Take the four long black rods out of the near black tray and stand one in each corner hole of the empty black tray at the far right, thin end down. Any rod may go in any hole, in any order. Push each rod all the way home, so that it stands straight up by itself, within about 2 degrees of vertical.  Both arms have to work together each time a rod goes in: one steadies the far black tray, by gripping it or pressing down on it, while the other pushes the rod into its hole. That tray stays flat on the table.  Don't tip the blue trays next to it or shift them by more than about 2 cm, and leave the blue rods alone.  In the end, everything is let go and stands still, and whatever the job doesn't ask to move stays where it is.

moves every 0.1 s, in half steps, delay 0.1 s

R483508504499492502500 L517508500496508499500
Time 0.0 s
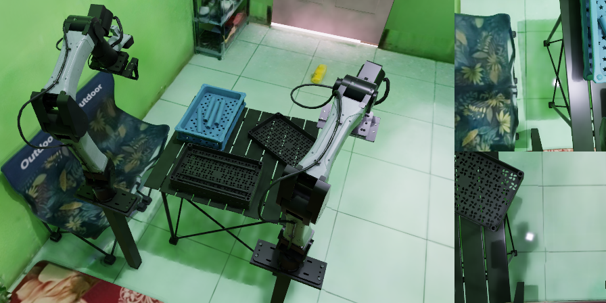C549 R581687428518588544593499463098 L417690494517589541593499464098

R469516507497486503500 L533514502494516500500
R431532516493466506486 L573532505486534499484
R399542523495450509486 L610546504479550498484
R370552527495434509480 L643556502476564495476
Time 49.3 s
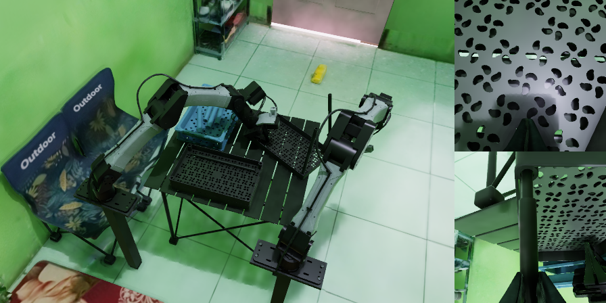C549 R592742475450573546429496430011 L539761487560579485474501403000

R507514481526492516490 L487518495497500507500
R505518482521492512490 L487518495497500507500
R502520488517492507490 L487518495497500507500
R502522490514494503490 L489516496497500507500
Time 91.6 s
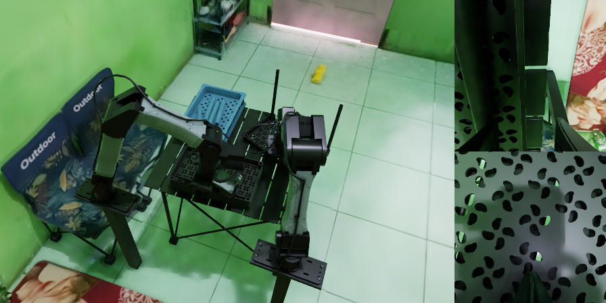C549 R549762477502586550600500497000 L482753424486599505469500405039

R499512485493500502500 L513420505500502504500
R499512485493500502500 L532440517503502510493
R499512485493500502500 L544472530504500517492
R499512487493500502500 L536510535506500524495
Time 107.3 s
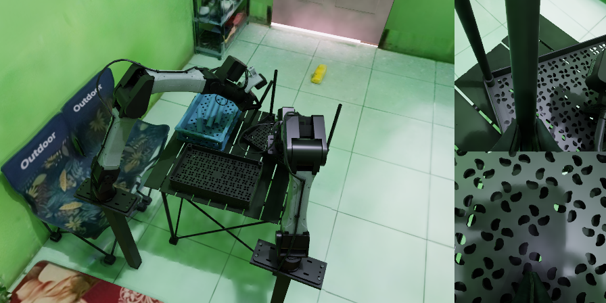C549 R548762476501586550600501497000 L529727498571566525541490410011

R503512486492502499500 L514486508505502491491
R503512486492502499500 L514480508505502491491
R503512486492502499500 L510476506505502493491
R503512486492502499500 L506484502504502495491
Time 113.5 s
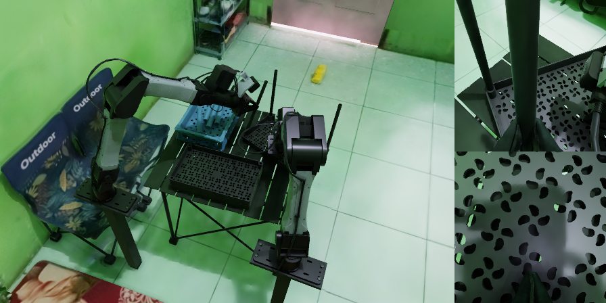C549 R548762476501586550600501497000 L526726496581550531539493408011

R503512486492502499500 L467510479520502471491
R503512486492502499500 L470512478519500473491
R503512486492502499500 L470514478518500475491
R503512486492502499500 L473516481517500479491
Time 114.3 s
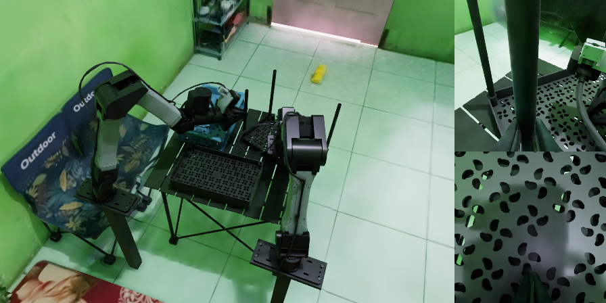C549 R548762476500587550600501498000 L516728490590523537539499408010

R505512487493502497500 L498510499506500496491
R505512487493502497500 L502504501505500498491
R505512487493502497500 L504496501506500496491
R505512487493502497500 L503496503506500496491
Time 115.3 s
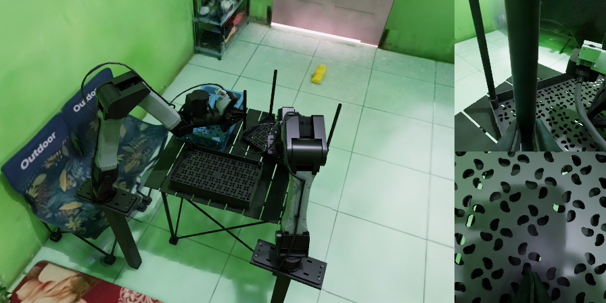C549 R549762476501586550600501497000 L516728490591519538538500408011

R503512486494502500500
R501512486493502502500
R501512486493502502500
R501512486491502501500
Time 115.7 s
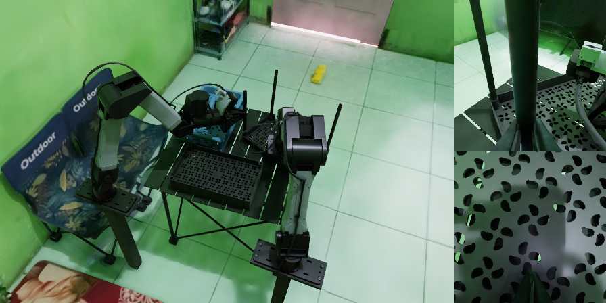C549 R549762477501586550600500497000 L517728490591519538538501408010

R501512486491502501500
R501512486493502502500
R501512486493502502500 L502494501501500498536
R501512486491502501500 L502490501501500496536
R501512486491502501500 L503488499501500496526
R501512486493502502500 L503480497
R501512486493502502500 L488472491500502494500
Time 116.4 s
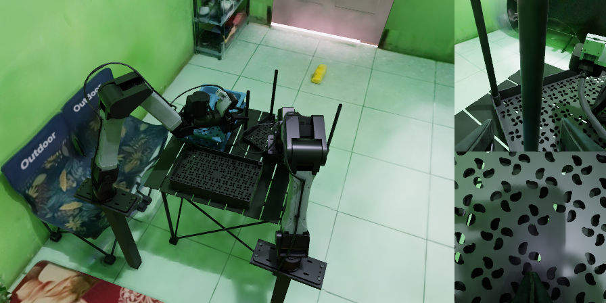C549 R549762477501586550600500497000 L516730490590520539539502408045

R501512486493502502500 L476464484500502494500
R500492494496500500500 L454444476500502494500
R501470498500500500500 L438410472502502488500
R501452498 L429380466504502484500
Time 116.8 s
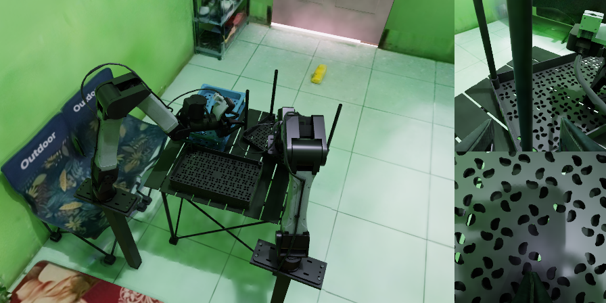C549 R549762476501587550600500497000 L510731486589524538539501408045

R501432498 L426376465503502486500
R501424503 L422384459501504492500
R501414515509500499500 L419394454498504495500
R501416530517500500500 L424408451496506499500
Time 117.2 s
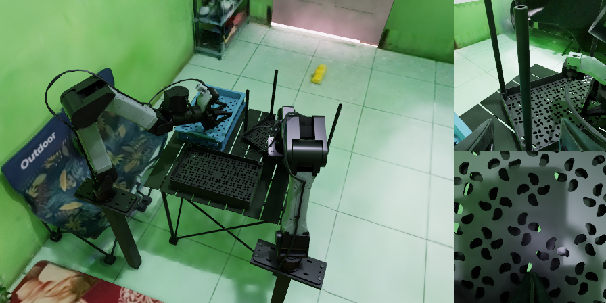C549 R548762470501592540600500497000 L498713481590518540540503409045

R502414544524500499500 L430420454496506499500
R503414553530500499500 L445448464493506502500
R502414556532500500500 L458468471493504502500
R503414559532500500500 L473486481493504502500
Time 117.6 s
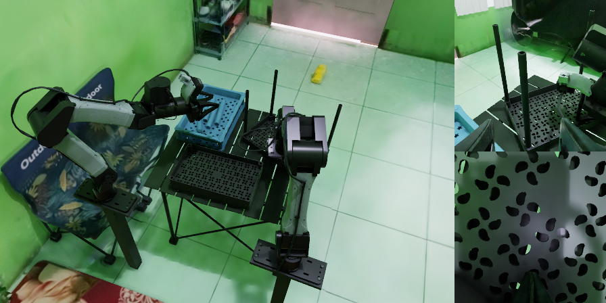C549 R548762468501593536600500497000 L490702476590516540540503408045

R503414559532500500500 L484490485494504500500
R503418559532500500500 L489488489496504499500
R502432550529500498500 L491480490498504495500
R500442532520500499500 L493474491500504494500
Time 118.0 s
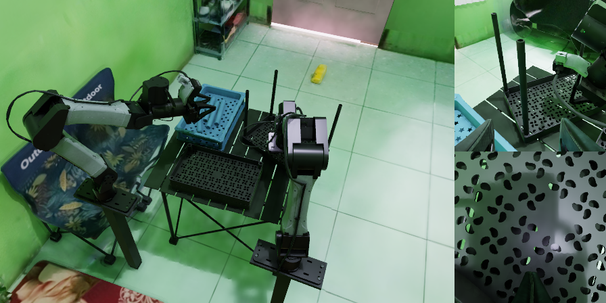C549 R549753474501589546600500497000 L489704475589521540540502408045

R501452515509500499500 L492470493501504492500
R487436501 L494472493501504492500
R473416487 L498480495500504494500
R448404469494500500500 L501490496
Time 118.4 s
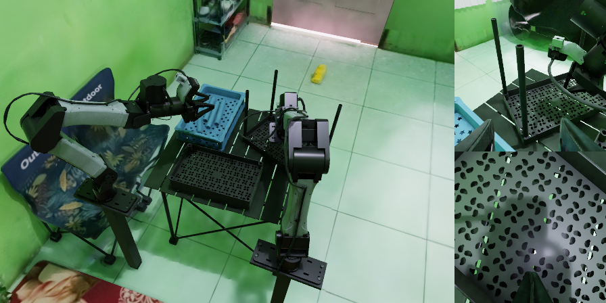C549 R548743477501586551600500498000 L487701474591518538539502408045

R431406452491502501500 L501494498
R428422442489506500500 L499496502
R435438436487508499500 L499496502
R457462445486510499500 L501496503
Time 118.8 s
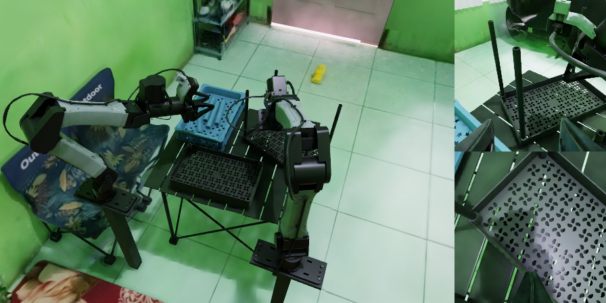C549 R535725472498584554600500502000 L488701474591518537538501407045

R474478456487510499500 L502496501
R494496470490512498500 L502496501
R502508479490510498500 L502496501
R502508488493508497500 L502496501
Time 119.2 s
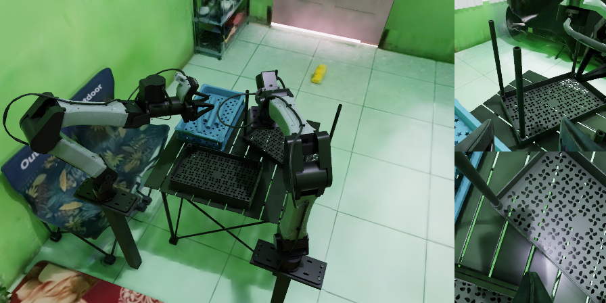C549 R531721468499586551600501500000 L488701474591518537538501407045

R503506493494506498500 L502496501
R501506496496506499500 L502496501
R501508496 L502496501
R501506498 L502496501
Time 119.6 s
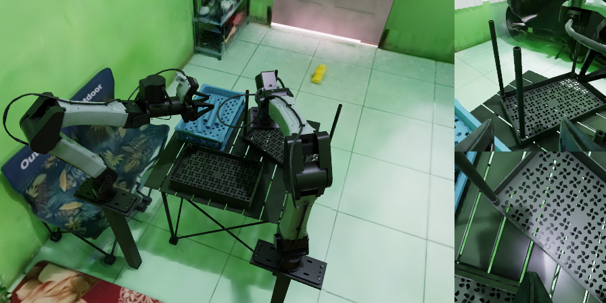C549 R531721467501587550600500499000 L488701474591518537538501407045

R501506498 L502496501
R500506500 L501496503
R500506500 L499496502
R499506502 L499496502
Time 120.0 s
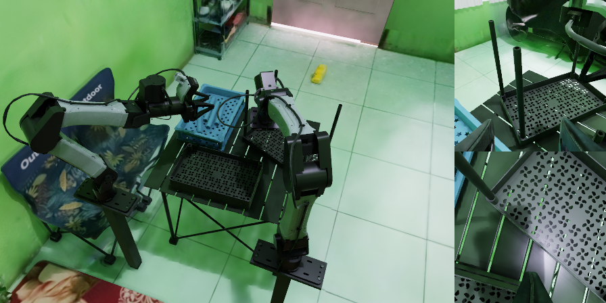C549 R531721467502587549600500497000 L488701474591518537538501407045

R499506502 L502496501
R499506502
R499504502
R499504502
hold
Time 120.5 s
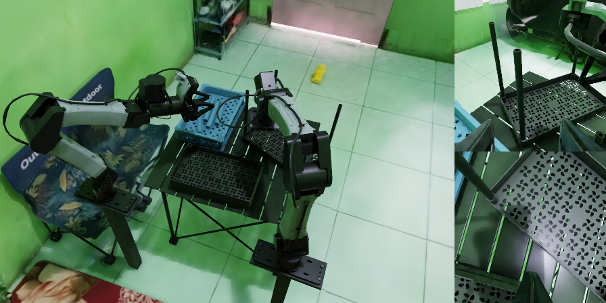C549 R531721467502587549600500497000 L488701474591518537538501407045

hold
hold
hold
hold
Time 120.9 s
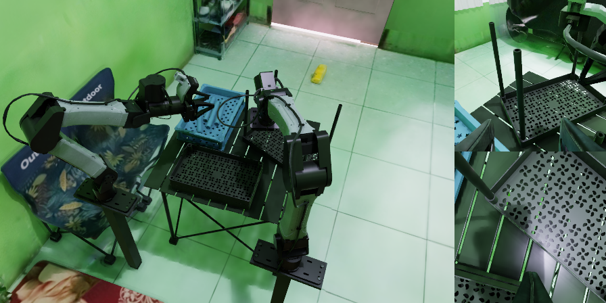C549 R531722467502587549600500497000 L488701474591518537538501407045

hold
hold
hold
hold
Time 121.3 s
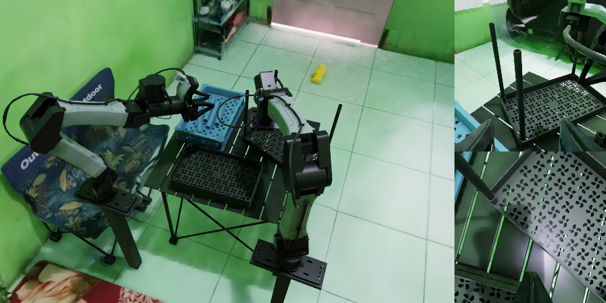C549 R531722467502587549600500497000 L488701474591517537538501407045

hold
hold
hold
hold
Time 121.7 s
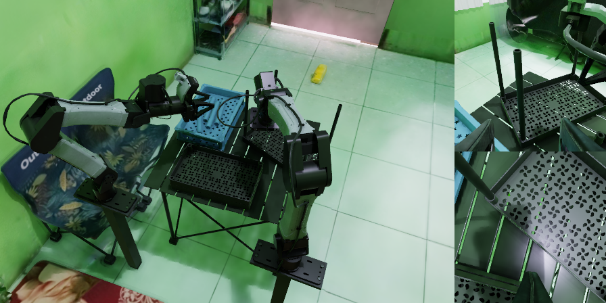C549 R531722467502587549600500497000 L488701474591518537538501407045

done
